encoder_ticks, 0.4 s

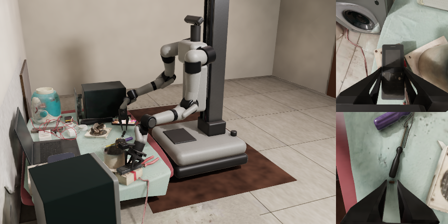R joints 16 42 2 -100 -27 2 -71, 411 -271 23, 7 43 -90, 98 -18 -1, 23. L joints 7 -3 17 -99 -5 61 -2, 532 308 67, 49 15 -86, 30 -96 0, 50. Torso joints 158. Base. Camera 883 1694 873, -35 -87 -34, -93 37 0
2229,2521,2070,905,1736,2067,1244,23,2129,2017,2240,918,1996,2744,2022,50,158,0,0,2048

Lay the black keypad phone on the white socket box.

2220,2509,2063,933,1727,2052,1254,23,2126,2016,2242,936,1993,2722,2022,68,158,0,0,2048
